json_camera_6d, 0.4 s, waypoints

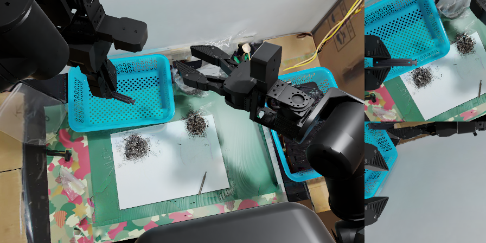R 13 -138 610, -75 -46 47, 63 -70 32, 46. L -167 -72 622, 1 43 90, -28 87 -41, 14. Camera 773, 0 -26 -97
{"right": {"position": [0.013, -0.138, 0.610], "rotation": [-0.181, -0.540, -0.822, 0.635, -0.703, 0.321], "gripper": 0.046}, "left": {"position": [-0.167, -0.072, 0.622], "rotation": [0.959, 0.249, -0.132, -0.282, 0.868, -0.409], "gripper": 0.014}}

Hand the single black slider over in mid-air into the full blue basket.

{"right": {"position": [-0.028, -0.109, 0.610], "rotation": [-0.203, -0.553, -0.808, 0.538, -0.753, 0.380], "gripper": 0.045}, "left": {"position": [-0.177, -0.069, 0.599], "rotation": [0.948, 0.298, -0.112, -0.316, 0.834, -0.452], "gripper": 0.000}}
